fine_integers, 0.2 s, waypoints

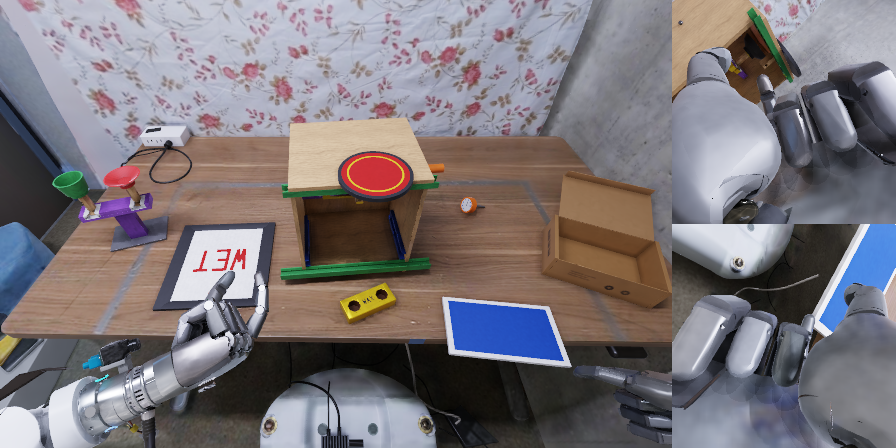R 209 -379 45, 25 85 -46, -18 51 84, 42, tips -61 -139 230, -60 -192 232, -20 -142 134, -1 -145 130, 17 -146 120. L 298 172 215, 94 -9 34, -18 -95 25, 35, tips -77 146 216, -78 192 217, -35 150 115, -16 152 116, 7 157 113. Camera 42 28 609, 68 1 -74, 0 -100 -1
20917,-37936,4492,-484,24498,14205,4164,-6071,-13902,22959,-5986,-19186,23189,-2048,-14155,13356,-92,-14513,13019,1725,-14550,11953,29828,17228,21541,16450,1381,23189,3501,-7678,14574,21590,-7828,19229,21690,-3536,14959,11502,-1565,15153,11569,740,15706,11305

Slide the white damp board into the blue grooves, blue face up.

20587,-39386,3211,1354,23630,15273,3998,-6072,-13901,22959,-5987,-19188,23190,-2048,-14155,13356,-93,-14513,13019,1725,-14550,11953,29831,17220,21561,16443,1383,23191,3369,-7682,14567,21591,-7836,19248,21692,-3536,14959,11502,-1565,15153,11570,740,15707,11305
